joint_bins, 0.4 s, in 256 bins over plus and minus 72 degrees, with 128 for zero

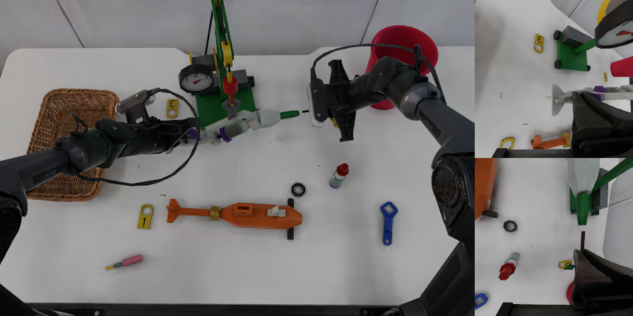R joints 5 110 -77 25 41 -112, 439 -203 149, 31 34 -89, 93 11 36, 7. L joints -21 105 -54 -66 12 27, 389 109 133, 48 -39 -78, 12 -86 50, 6. Camera -8 -24 853, 43 1 -90, -1 -100 -2

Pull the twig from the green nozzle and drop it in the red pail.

119 118 126 111 119 137 0 128 128 128 128 128 128 0
